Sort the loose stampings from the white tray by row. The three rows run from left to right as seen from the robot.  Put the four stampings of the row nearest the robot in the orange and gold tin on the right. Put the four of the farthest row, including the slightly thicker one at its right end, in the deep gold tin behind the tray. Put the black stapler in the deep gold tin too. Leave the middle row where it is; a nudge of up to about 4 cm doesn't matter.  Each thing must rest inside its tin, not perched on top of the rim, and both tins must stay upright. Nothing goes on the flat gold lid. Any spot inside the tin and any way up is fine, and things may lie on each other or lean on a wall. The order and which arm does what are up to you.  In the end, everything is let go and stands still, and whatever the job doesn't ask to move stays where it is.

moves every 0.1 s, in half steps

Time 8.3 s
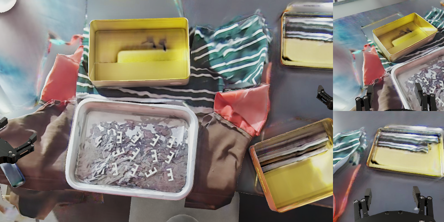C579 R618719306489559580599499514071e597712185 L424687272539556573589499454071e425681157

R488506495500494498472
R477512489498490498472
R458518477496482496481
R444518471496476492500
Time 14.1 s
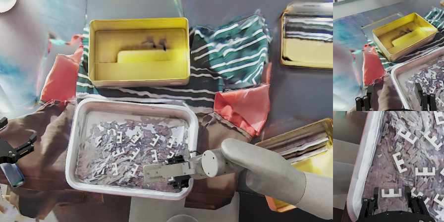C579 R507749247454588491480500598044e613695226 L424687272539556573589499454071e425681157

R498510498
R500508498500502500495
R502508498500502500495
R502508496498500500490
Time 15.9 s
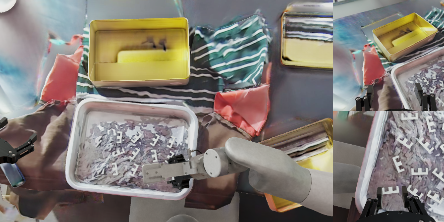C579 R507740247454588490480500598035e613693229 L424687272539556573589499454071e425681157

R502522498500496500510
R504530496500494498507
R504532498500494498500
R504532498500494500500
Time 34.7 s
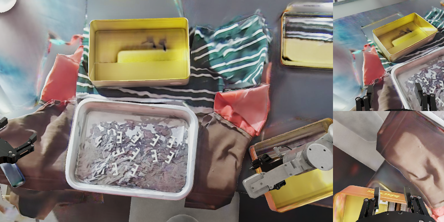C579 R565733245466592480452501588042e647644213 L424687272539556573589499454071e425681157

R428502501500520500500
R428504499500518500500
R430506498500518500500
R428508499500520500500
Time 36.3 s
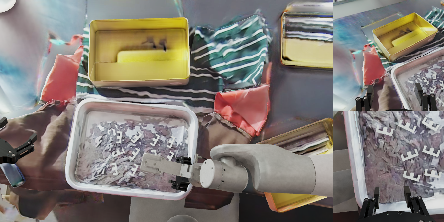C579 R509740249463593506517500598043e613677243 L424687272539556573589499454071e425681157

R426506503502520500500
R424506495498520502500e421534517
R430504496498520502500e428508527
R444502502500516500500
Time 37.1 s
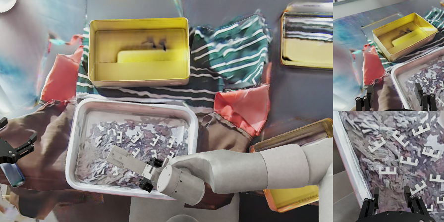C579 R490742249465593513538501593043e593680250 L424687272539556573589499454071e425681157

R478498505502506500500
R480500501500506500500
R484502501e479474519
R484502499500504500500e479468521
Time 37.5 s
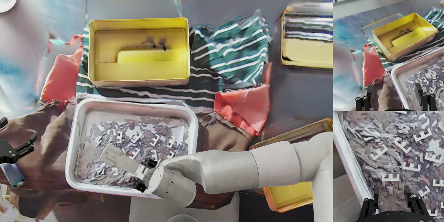C579 R486742249466593515542501591043e588678253 L424687272539556573589499454071e425681157

R489498509
R488498503502504500500
R488500503
R492502499
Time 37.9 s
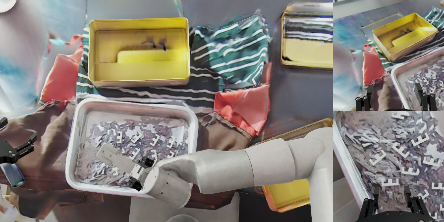C579 R484742250466593517544500590043e585676254 L424687272539556573589499454071e425681157

Re496492504
Re496492504
hold
hold
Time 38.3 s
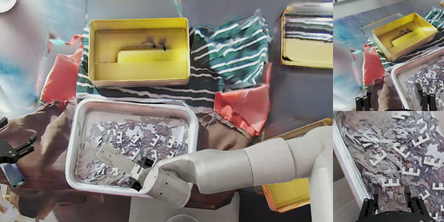C579 R484742250466593516544500590043e584675255 L424687272539556573589499454071e425681157

hold
R490510505
R482520507
R486530505
R490534501
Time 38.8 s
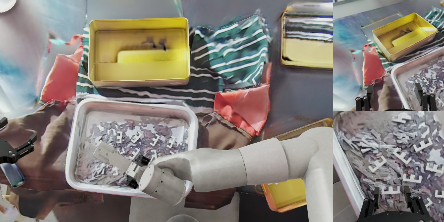C579 R481745251466592517544500590043e583676254 L424687272539556573589499454071e425681157

R496526498
R500516498
R500514500
R500516500e501518490
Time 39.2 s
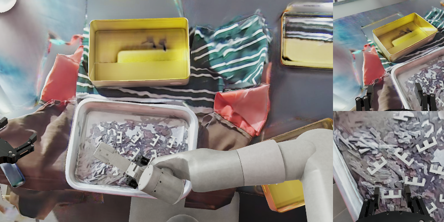C579 R481749252466592517544500590043e582678253 L424687272539556573589499454071e425681157

R500510498500502500496e501518490
R504508496
R506510496498500498490
R506510496498500498492
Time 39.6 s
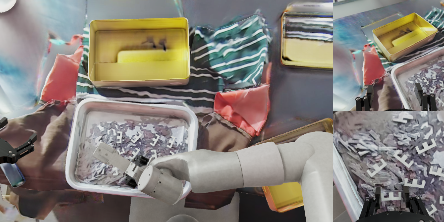C579 R480749252465592518544499590037e582680252 L424687272539556573589499454071e425681157

R506498496498500498494
R506488494
R504474498
R500462504
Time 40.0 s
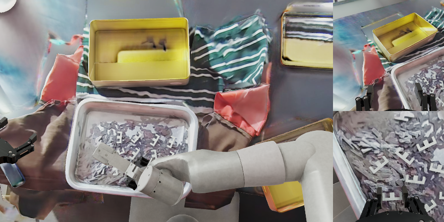C579 R481746251466593516544500590034e582679253 L424687272539556573589499454071e425681157

R500458504
R500456504
R500472504
R500488504
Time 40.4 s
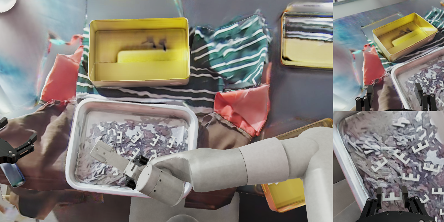C579 R481740251466593517544500590034e582676254 L424687272539556573589499454071e425681157

hold
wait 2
R514496503
R530496504
R550494505500496500500
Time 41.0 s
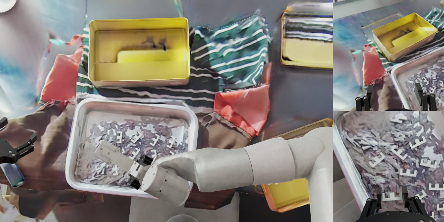C579 R485739251466593516543500590034e586675254 L424687272539556573589499454071e425681157

R566490506e568466506
R575490511500496500500e576460501
R575490513
R575492511502496500500
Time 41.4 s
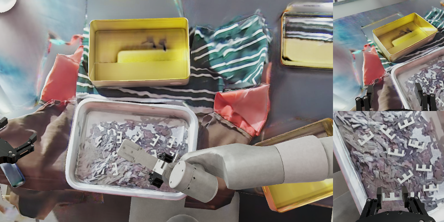C579 R497737252465593515541501591034e599670254 L424687272539556573589499454071e425681157

R575492507
R577492507500498500500
R575492509500496500500e577458475
R575492509500496500500e574452471
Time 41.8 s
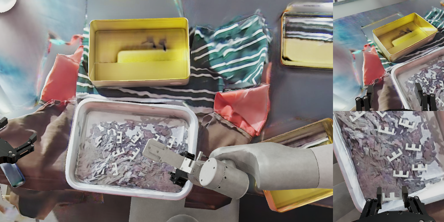C579 R513735253463592513536501593034e616664248 L424687272539556573589499454071e425681157

R577490511
R579492509502498498500
R577494507502496500500
R577494507500496500500e565450448
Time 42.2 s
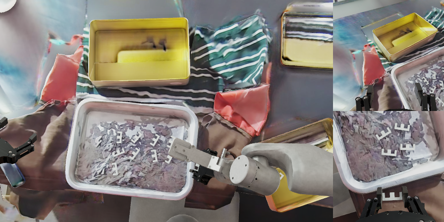C579 R527734254463592512532500595034e630656239 L424687272539556573589499454071e425681157

R578494505e559448446
R577492511502498500500
R575492507
R577494507500498500500
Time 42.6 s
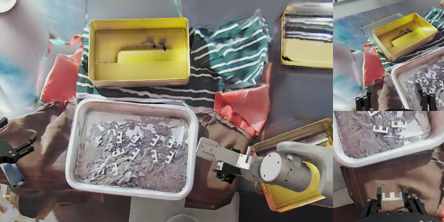C579 R540733255462592512530500595034e640648228 L424687272539556573589499454071e425681157

R574494505
R577496507500498500500
R574496505500496500500
R576500505
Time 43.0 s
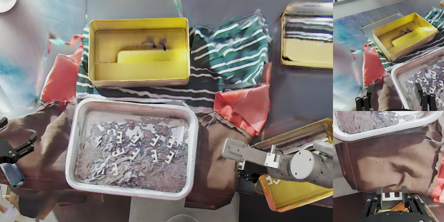C579 R555732255461592509525501597034e647643213 L424687272539556573589499454071e425681157

R576502505502500500500
R574506501500498500500
R574508501
R574512499500500500500
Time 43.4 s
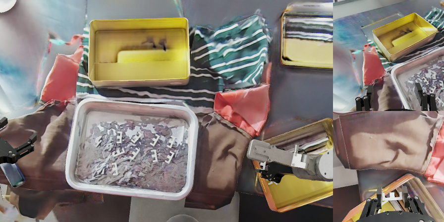C579 R571733255461592509522500597034e650642197 L424687272539556573589499454071e425681157

R572518495500498502500
R567526490500498502500
R563532488
R539522488498500500500
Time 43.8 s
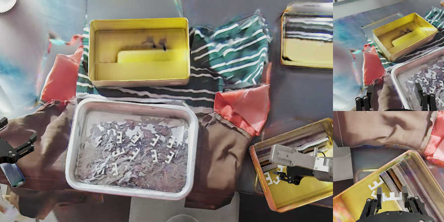C579 R583738253460591509520500598034e651643187 L424687272539556573589499454071e425681157

R529524488
R527528488500498500500
R527528486
R521524487498498500500
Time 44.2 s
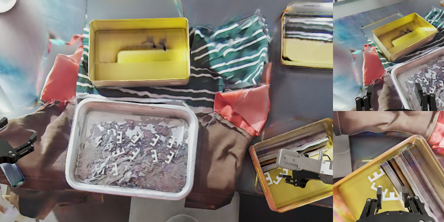C579 R588742251460591508518499598034e651643185 L424687272539556573589499454071e425681157

R513514491
R509512491
R510514493
R510516493
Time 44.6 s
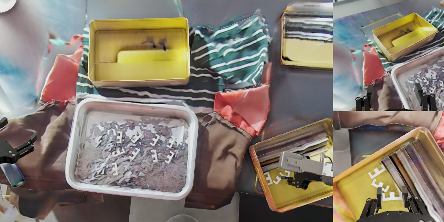C579 R590745250460591507518500598034e651643185 L424687272539556573589499454071e425681157

R508514494
R508512494
R506508494
R504504496500498500510
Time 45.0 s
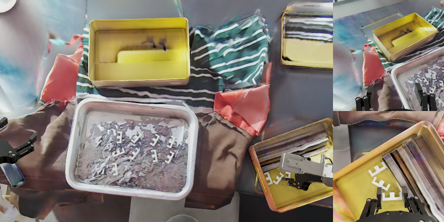C579 R591746250460591507518500598035e651643184 L424687272539556573589499454071e425681157

R502502498500500500510
R502498498500500500507
R502492498
R500492498
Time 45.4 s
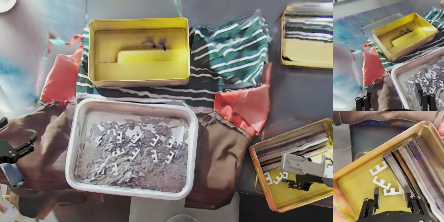C579 R591745249460591507517500598042e651643184 L424687272539556573589499454071e425681157

hold
hold
hold
R492488501
R484478501500498500500
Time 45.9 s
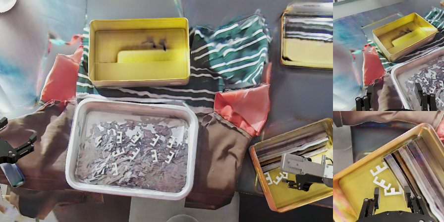C579 R590744249460591507517500599042e651643183 L424687272539556573589499454071e425681157

R466464502500496502500
R452456503500494504500
R442458504500494504500
R438466504500494502500
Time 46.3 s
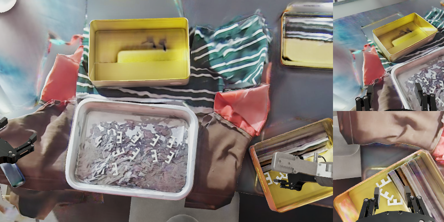C579 R581736249458591505515501599042e651643186 L424687272539556573589499454071e425681157

R432476502502492502500
R430482502502492504500
R430488500500492504500
R430492500500492502500
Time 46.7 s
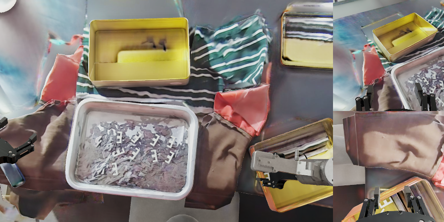C579 R567733250456590505511500599042e650642196 L424687272539556573589499454071e425681157

R426498497500490502500
R426500497500490502500
R428502497498492502500e484520571
R428504497498492504500e480526569
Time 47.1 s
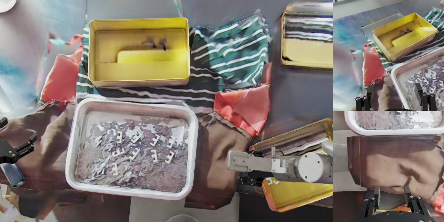C579 R553732251454589503507500600042e648644211 L424687272539556573589499454071e425681157

R425510491498492504500
R428510495498492502500
R428508497498492504500
R428508499500492504500
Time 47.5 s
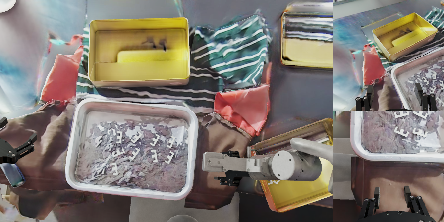C579 R540733251452588501503500600042e643648223 L424687272539556573589499454071e425681157

R428510497500492502500
R428510497498492502500
R428510497498494504500e453546551
R426510499500494504500e451550545
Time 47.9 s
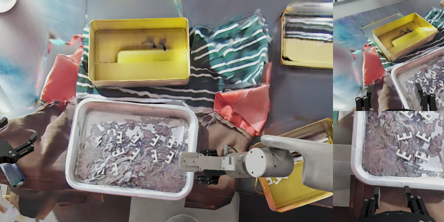C579 R525735252451587499498500600042e633655236 L424687272539556573589499454071e425681157

R425510493498494504500
R425510493498492502500
R426510497498492502500
R426510499498494504500
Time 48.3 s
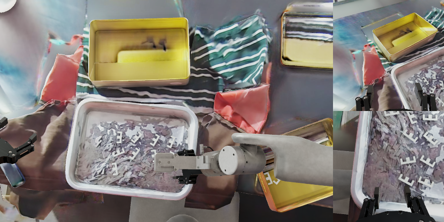C579 R510737251449586496494501600042e622662245 L424687272539556573589499454071e425681157

R428510499500494504500
R428510497500494504500
R426510497498494504500
R426510497498494502500
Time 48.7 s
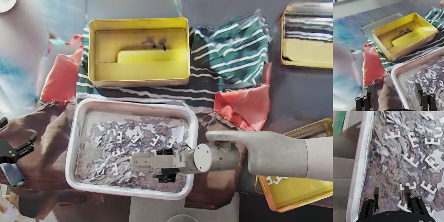C579 R496739252447585495491500600042e610666251 L424687272539556573589499454071e425681157

R426508497500492502500
R426508497500492504500
R432508496500494504500
R444508496
